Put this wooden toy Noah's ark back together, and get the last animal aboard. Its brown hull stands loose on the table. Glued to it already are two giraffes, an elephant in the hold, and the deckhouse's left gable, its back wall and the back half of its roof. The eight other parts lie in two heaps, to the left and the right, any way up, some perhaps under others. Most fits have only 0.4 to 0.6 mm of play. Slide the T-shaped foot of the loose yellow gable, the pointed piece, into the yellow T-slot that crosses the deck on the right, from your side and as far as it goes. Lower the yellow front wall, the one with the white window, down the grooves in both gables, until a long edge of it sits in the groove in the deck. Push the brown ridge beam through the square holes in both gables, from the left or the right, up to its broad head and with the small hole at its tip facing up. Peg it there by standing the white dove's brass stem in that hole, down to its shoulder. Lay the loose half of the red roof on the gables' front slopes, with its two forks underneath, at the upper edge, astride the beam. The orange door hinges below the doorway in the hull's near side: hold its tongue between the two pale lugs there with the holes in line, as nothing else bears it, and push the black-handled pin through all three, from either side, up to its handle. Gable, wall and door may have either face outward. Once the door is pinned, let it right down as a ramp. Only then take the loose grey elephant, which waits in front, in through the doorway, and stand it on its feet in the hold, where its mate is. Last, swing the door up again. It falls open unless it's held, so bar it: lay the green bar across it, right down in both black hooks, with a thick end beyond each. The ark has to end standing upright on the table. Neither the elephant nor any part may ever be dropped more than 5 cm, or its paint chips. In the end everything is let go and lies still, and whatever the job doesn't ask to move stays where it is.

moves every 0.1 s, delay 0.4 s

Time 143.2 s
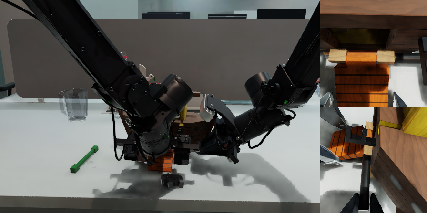C516 R521568405420552531519473594015 L503577399513572568598500481063

R518500492496503498500 L496485486493490490493
R521497490496503498500 L495487487488484484493
R520493482494508502505 L497487485482476478492
R518490475492513506505 L498487484477470474500
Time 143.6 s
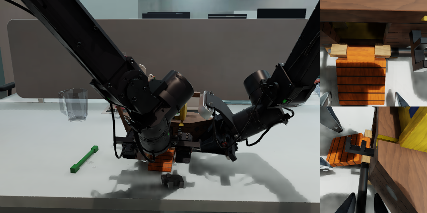C516 R521566405419550531519471594019 L503575396514572568598499482065

R511483470490521512505 L497487484475465474494
R508478469490528516500 L497487484474463475500
R505478471489532519500 L499487485474462478494
R505479474488535520500 L500487486473460480500
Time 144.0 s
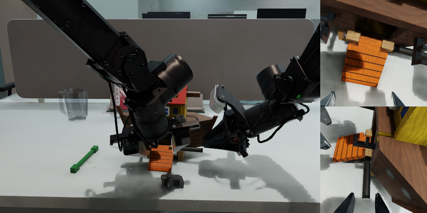C516 R526562400420548535524473593022 L503569391515579559597477506057

R505481475487535521505 L502493484473459483500
R506482477488535521505 L503500479471458486500
R508486480489531517500 L504506479472458489500
R510489483490528514500 L504510481473459491500
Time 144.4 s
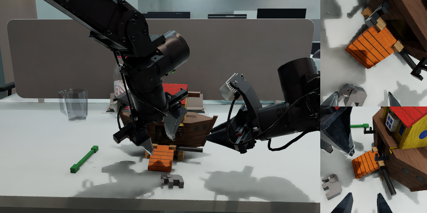C516 R526551387423534555554489583025 L504561388517590541572460557050

R511497486490523509500 L502515486476464494500
R512503489491519505500 L500516490479468496500
R512507493493514501500 L500519493486479498500
R512509497494511499500 L501520494491489499500
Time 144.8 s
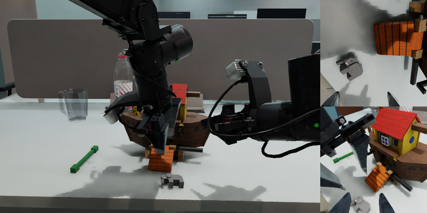C516 R523540375437520575578513562029 L506560384517596520525476594049

R512511501495508498500 L501517495495496499500
R511511503496507497500 L501513495497498499500
R510510504497506497500 L501507496
R510510505498506497500 L501503497
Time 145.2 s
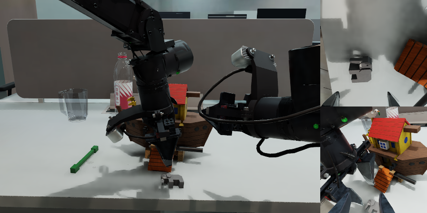C516 R523536370446519582584525549029 L506567383516598507491495599049

R510509505498506497500 L499502496
R510509505498506497500 L499501496
R508508503498504497500 L499501496
R505506502 L499501495
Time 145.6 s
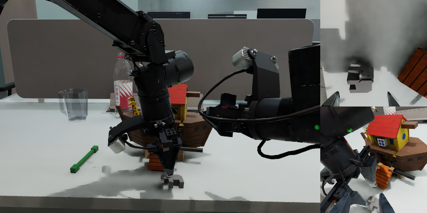C516 R524537369448520583584526547029 L507571383516598506488496599049

R503504501 L499501496
R501502500 L499500497
L499500498
hold
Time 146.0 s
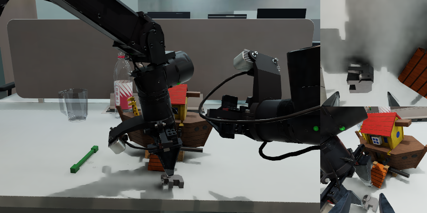C516 R525538370451522584586525544029 L507571383517598506488496599049

hold
hold
L501506499
L502510499
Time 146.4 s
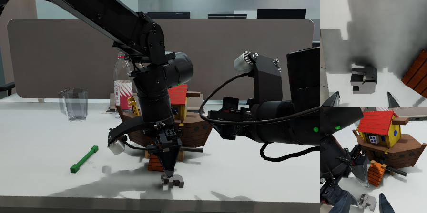C516 R526539370452523585587525543029 L507571382517599504488498599049

L503510500
L503509501
L503508501
L503509501
L503508501500501500500
L503507501
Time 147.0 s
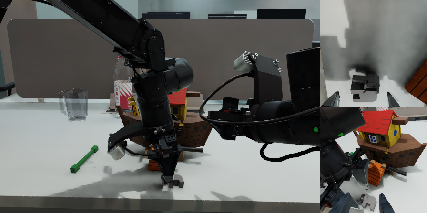C516 R526539370452523585587525542029 L506574382516599503488499599049

L502507501
L502504501501500500460
L502502501501500500460
L502501501501501500465
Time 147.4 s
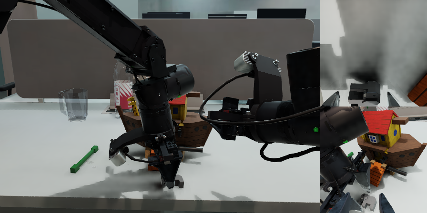C516 R526539370452523585587525542029 L507578382516599503488499599049

L501500501501500500469
L501501501501500500469
L501501501501500500469
hold
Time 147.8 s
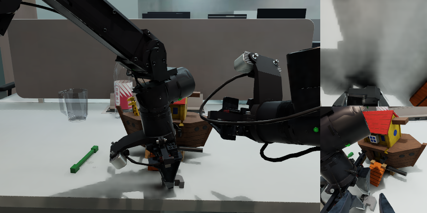C516 R526539370452523585587525542029 L507579382516599503488499599031

hold
hold
hold
L500495500
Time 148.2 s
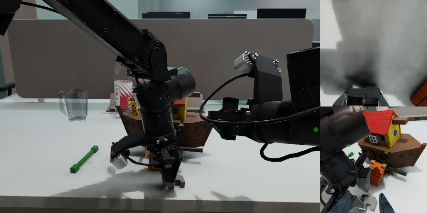C516 R526539370452523585587525542029 L508579382516599503488499599031

L500490500
L499481500502502499490
L497475501504504497490
R489499499 L494471502513511493490
R479499497 L490473503520517490490
R463494496 L491473507527523486490
R452491496502501503500 L493472510531526483490
